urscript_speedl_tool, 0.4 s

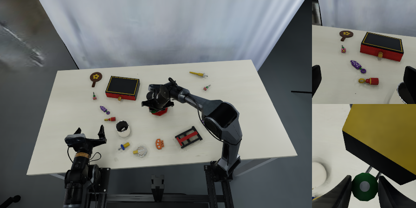R -22 810 467, -32 94 10, 94 31 17, 31. L -308 746 327, -5 24 97, 99 -10 8, 100. Camera 934, -1 85 53, 100 1 0

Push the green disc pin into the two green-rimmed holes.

speedl(in_tool([-0.003, -0.004, -0.002, 0.01, -0.02, 0.00]), a=5) # right
rq_move(142) # right
speedl(in_tool([0.000, 0.000, 0.000, 0.00, 0.00, 0.00]), a=5) # left
rq_move(0) # left
